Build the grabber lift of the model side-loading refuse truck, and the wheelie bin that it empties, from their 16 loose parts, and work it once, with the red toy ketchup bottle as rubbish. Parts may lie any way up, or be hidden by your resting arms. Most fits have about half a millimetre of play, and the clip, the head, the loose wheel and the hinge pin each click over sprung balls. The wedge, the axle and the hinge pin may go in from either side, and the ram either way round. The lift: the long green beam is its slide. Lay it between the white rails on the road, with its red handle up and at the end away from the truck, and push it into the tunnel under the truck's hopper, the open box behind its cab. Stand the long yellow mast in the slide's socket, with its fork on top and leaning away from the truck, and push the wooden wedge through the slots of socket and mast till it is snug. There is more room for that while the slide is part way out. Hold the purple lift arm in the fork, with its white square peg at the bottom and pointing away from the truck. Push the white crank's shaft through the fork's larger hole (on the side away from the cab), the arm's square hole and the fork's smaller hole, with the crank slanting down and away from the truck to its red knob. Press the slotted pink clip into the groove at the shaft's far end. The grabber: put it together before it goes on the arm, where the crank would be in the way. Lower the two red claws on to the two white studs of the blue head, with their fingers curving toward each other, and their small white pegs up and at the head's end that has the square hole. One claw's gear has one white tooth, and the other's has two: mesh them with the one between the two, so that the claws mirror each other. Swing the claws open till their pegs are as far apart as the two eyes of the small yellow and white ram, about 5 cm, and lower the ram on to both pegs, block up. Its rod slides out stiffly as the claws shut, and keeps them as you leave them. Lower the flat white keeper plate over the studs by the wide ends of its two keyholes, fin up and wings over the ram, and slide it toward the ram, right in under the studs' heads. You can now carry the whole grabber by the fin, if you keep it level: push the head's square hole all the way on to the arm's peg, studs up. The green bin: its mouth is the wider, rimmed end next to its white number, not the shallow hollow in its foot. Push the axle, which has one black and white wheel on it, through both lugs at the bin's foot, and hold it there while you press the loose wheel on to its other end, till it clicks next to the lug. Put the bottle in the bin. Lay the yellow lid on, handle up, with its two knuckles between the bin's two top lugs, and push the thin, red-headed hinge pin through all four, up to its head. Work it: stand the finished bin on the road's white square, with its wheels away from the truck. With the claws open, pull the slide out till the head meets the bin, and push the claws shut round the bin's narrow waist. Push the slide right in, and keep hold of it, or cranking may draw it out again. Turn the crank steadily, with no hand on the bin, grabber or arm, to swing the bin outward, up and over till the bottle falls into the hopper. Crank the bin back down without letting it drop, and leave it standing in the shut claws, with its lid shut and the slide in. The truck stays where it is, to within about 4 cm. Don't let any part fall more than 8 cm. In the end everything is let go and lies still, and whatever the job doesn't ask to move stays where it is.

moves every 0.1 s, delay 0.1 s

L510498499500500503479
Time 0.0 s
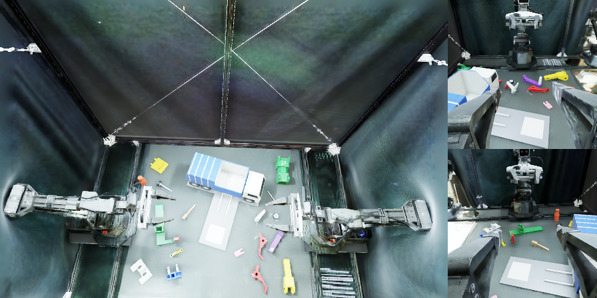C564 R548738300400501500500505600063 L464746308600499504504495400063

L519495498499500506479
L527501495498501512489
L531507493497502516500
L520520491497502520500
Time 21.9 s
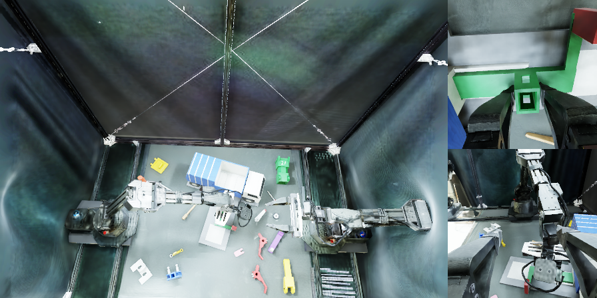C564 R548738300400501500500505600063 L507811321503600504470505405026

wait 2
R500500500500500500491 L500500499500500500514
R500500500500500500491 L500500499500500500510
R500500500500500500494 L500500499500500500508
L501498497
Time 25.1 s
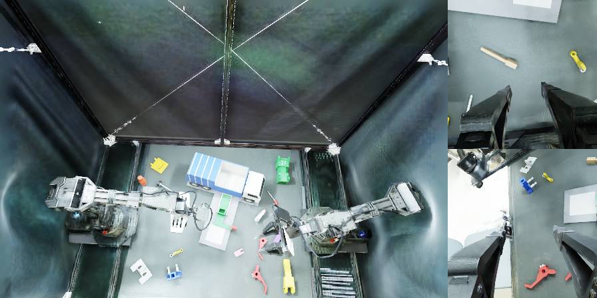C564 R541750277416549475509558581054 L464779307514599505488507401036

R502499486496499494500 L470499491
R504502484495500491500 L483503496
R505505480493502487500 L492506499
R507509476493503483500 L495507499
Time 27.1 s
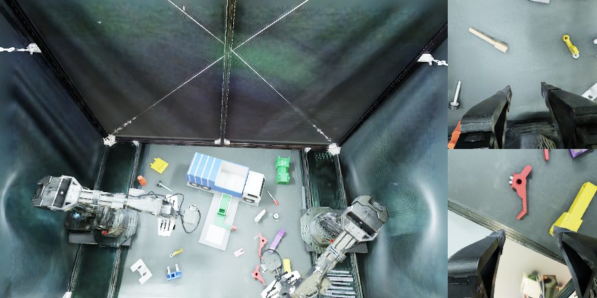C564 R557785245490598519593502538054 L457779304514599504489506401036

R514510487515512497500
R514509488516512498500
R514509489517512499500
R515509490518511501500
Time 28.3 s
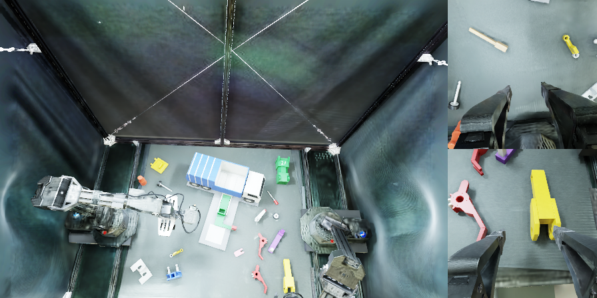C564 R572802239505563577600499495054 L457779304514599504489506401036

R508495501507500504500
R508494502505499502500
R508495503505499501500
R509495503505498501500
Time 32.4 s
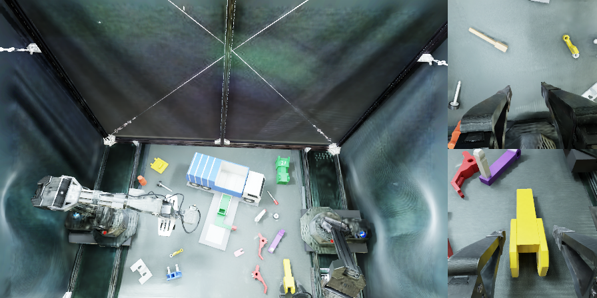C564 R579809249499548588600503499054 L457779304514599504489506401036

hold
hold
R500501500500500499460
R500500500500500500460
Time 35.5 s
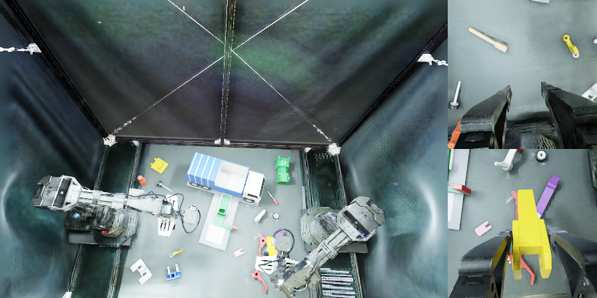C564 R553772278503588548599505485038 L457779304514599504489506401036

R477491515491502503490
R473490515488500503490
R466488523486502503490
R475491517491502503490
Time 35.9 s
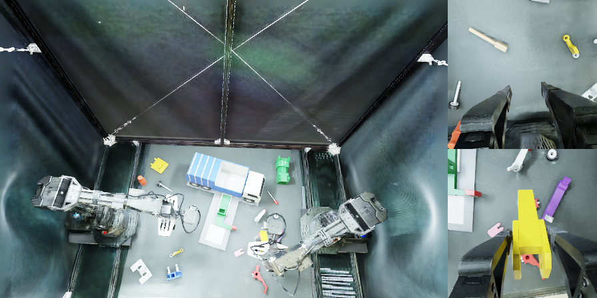C564 R546769286503594535598504482038 L457779304514599504489506401036

R474492516491502504490
R471492516488500504490
R465491525486502504490
R474493519491502503490
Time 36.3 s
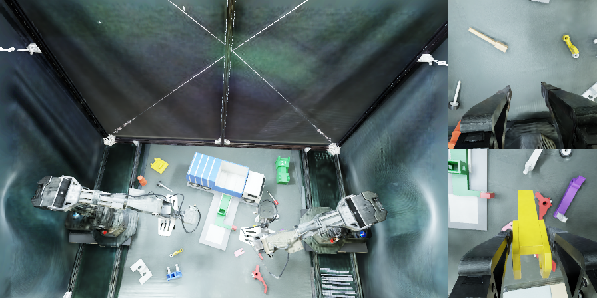C564 R539767293501598522598504479038 L457779304514599504489506401036

R473496517491502502490
R469499517489501502490
R463499525487502503490
R473500519491502502490
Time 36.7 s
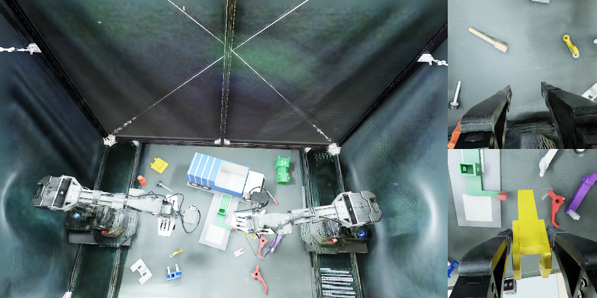C564 R531766301499600509597503476038 L457779304514599504489506401036

R473502518491502502490
R468504519489501502490
R463504526487502503490
R473503521491502503490
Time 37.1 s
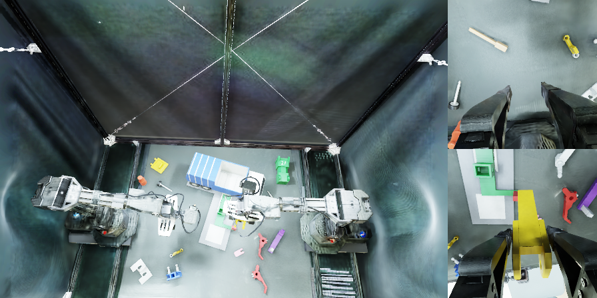C564 R523767308498600496596501473038 L457779304514599504489506401036

R474507519491502503490
R470511518489500503490
R468514522488501503490
R475510520491502503490
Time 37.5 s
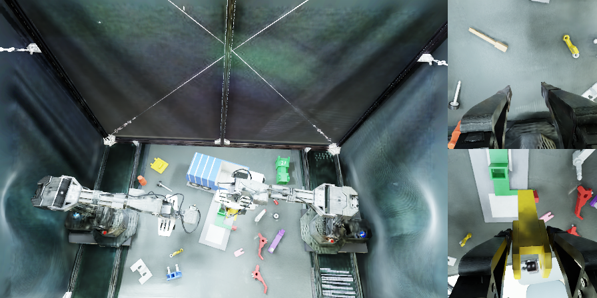C564 R516771315496599483596499471038 L457779304514599504489506401036

R481513513494501502490
R483515506496500502490
R485516505497500502490
R487514506497500502490
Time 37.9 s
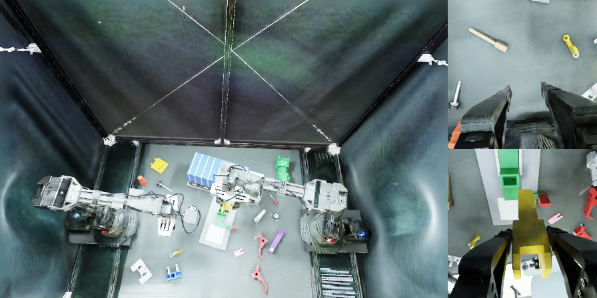C564 R513776319495597478595498469038 L457779304514599504489506401036

R489511506498500502490
R490510505
R490509504498500502490
R491510503
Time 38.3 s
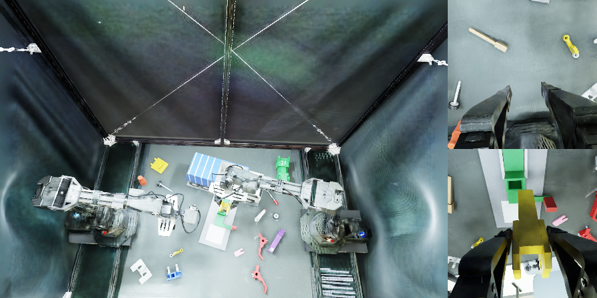C564 R511779320494597476595498469038 L457779304514599504489506401036

R491510504
R492510504
R493507503
R494505502
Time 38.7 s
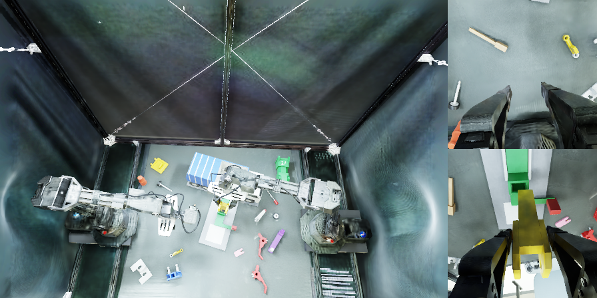C564 R510781321493597475595498468038 L457779304514599504489506401036

R495503501
R495503501
R495503501
R495503501
R496501501
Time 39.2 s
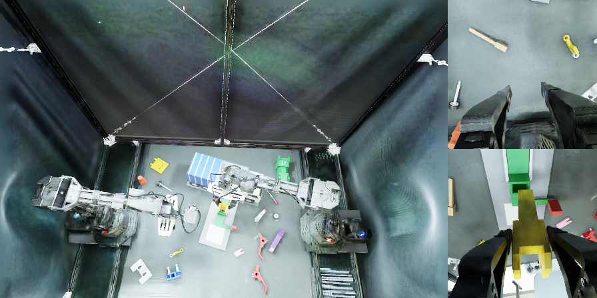C564 R510782321493596474595498469038 L457779304514599504489506401036

R497499501
R497498501
R498498500
hold
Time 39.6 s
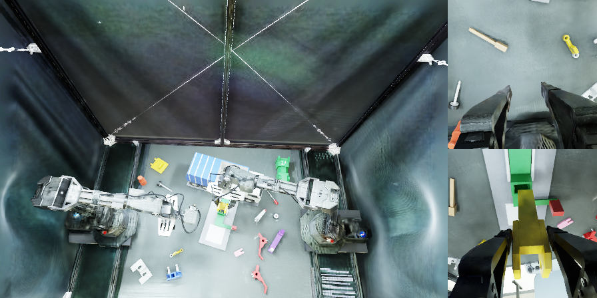C564 R509782321493596474595499469038 L457779304514599504489506401036

hold
hold
R498500500
R498501501502500501490
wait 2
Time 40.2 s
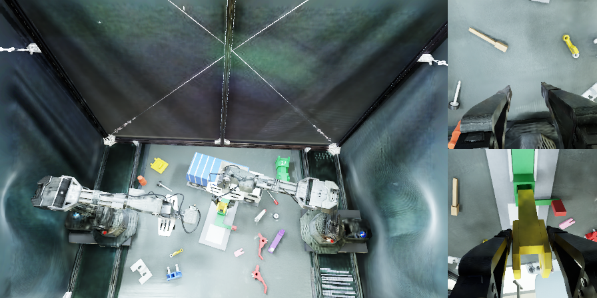C564 R508782322491597476595501468038 L457779304514599504489506401036

R501502499
R502504499
R502506499
R503508498
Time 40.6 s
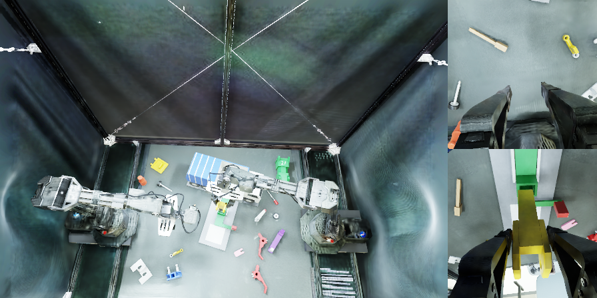C564 R507782322490597476595502468038 L457779304514599504489506401036

R503508498
R504506498
R503505498
R504505498
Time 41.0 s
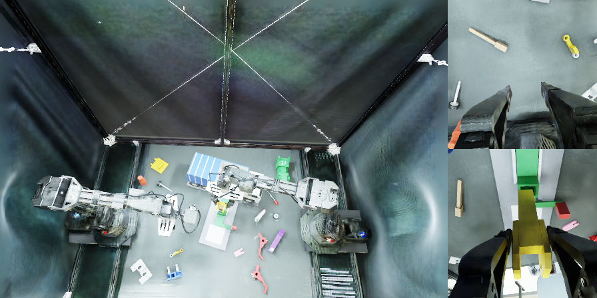C564 R507783322490597476595502468038 L457779304514599504489506401036

R504505498
R504505498
R502503498
R501501498
R501501498
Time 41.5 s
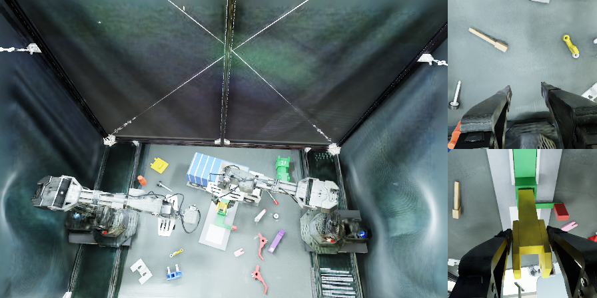C564 R508784322491597476595501468038 L457779304514599504489506401036

hold
hold
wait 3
R500501499500499501490
hold
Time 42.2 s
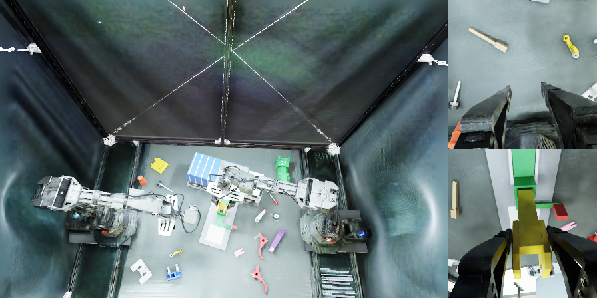C564 R508784322491597476595501469038 L457779304514599504489506401036

R500502500
R500502500
R500502500
R500504500
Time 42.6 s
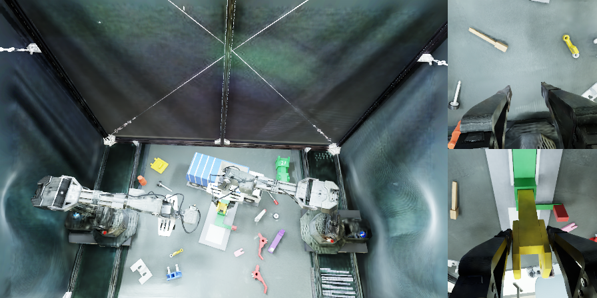C564 R508785322491597476595501469038 L457779304514599504489506401036

R500505500
R500508500
R500511500
R499512500
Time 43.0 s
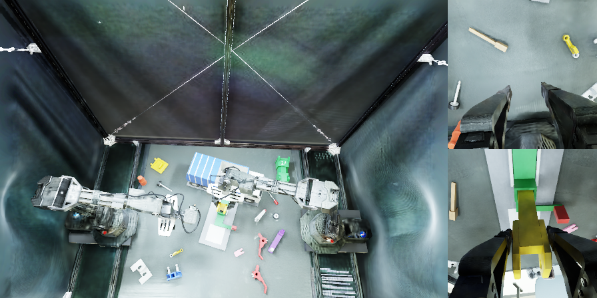C564 R508787322491597476595501469038 L457779304514599504489506401036

R499512500
R499510500
R500510500
R500510500
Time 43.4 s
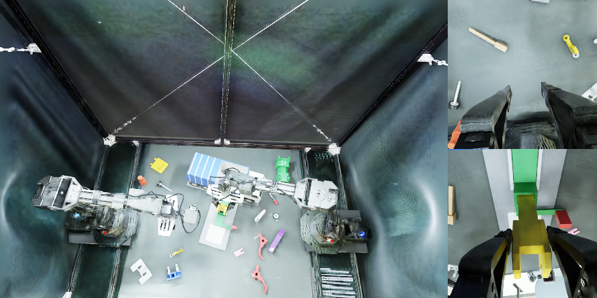C564 R508790322491597476595501469038 L457779304514599504489506401036

R500511500
R500509501
R500505501
R500503501
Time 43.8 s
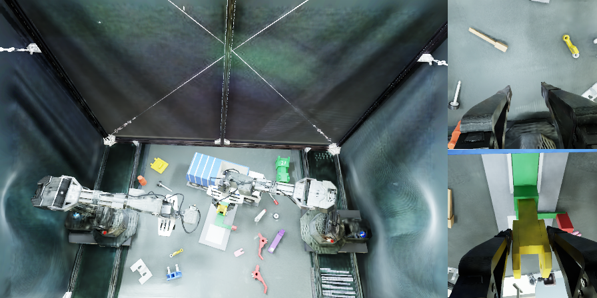C564 R508792322491597476595501469038 L457779304514599504489506401036

R500502501
R500502501
R500502501
R500502500
R500502500
R500502501
hold
R500502501
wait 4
R500502500500500500522 L500500501501500500489
R500502500500500500522 L500499500501500500489
R501502500500500499519 L500500500500500500493
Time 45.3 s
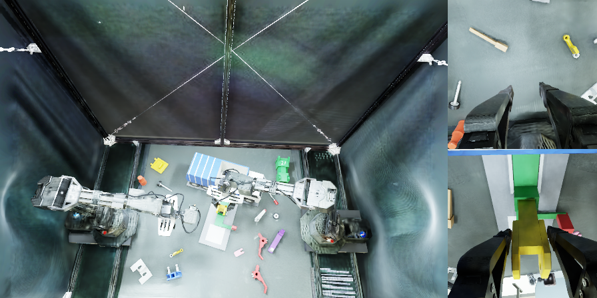C564 R508794322491597476595501469056 L457779305514599505489506401026

R501498500
R500497500
R499496500
R499497500
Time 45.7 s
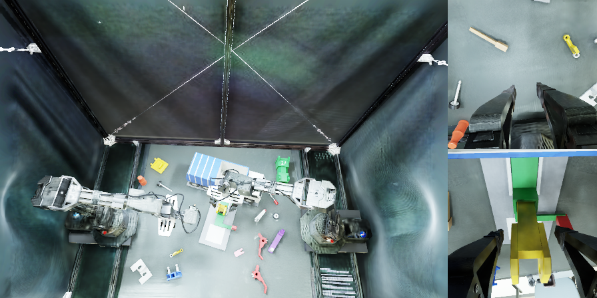C564 R509794322492597476595500469059 L457779304514599505489506401024

R499489501 L502504503500496500500
R499481503 L504508505500493499500
R499470506 L506513509500486499500
R500462509 L506516513501481499500
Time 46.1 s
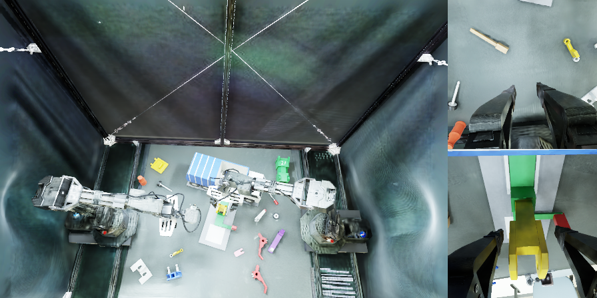C564 R509790322494597475596498471059 L459782305515599506501506400024

R507455507502497504500 L505516513501481499500
R514453503503492505500 L504515512502483499500
R518453499503489505500 L504514511501485500500
R526464492503488504500 L504513511501486500500
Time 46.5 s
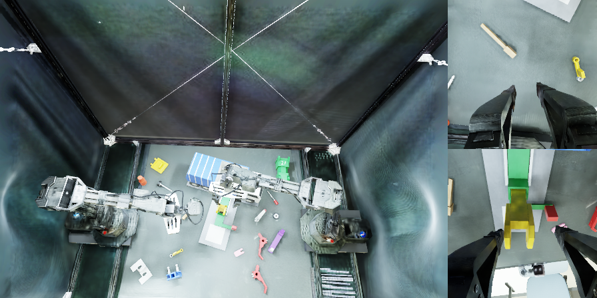C564 R513778323493597476598501478059 L460786308515598510519507402024

R533475488503487504500 L504513511501486499500
R538482484504487503500 L503512510502485499500
R526489487503491502500 L501509507502490500500
R526495486502490502500 L501509507501490500500
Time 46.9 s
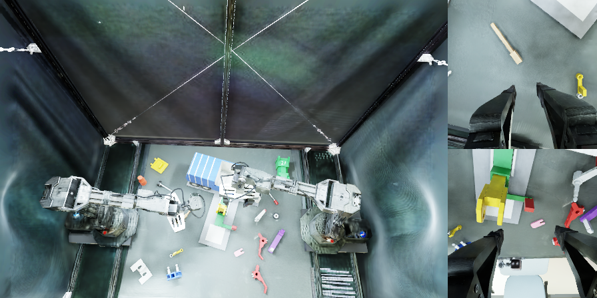C564 R523771318493597479600505492059 L462790310514598513536507407024

R532499484502488502500 L502511508501489500500
R538500481503486503500 L503513510501486500500
R527499485503490502500 L501510508501490500500
R527503485503490502500 L500510508501490500500
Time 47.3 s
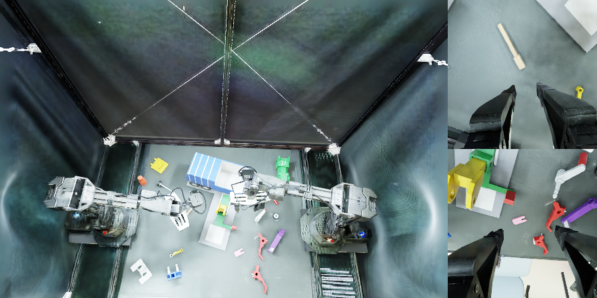C564 R533770313493598481599508506059 L463793311513598516548508413024

R531508483503489502500 L501511509501489499500
R536510481503487502500 L502513510502486499500
R525508486502490501500 L501510508501490500500
R523513488502491501500 L501509507501491500500
